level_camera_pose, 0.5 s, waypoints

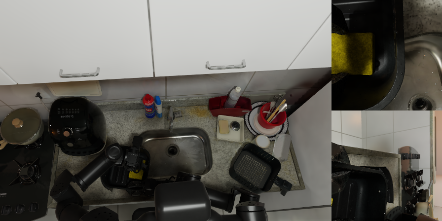R -196 1301 155, -90 44 -1, -1 0 100, 10. L -162 1362 269, -1 100 0, 99 1 -17, 65. Camera 1377, 0 91 42, 100 0 0
R451825289410544499499500600010 L460840317499600500599501483065

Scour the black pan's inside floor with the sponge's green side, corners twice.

R451826289411545499499500600000 L458841303500600500600500503054
